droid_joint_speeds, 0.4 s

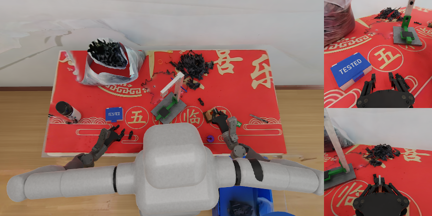R joints -34 71 -36 -112 36 -38 -32, 331 -265 117, 95 27 -17, 28 -96 1, 6. L joints 11 86 63 -106 -51 -42 4, 273 269 48, 73 -57 -38, -60 -80 6, 34. Camera 0 44 1200, 32 -1 -95, -5 -100 0

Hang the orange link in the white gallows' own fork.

[-0.16, 0.43, 0.09, -0.34, 0.10, -0.08, -0.27, 1.00, -0.18, 0.03, -0.15, -0.17, -0.03, -0.04, -0.69, 0.52]
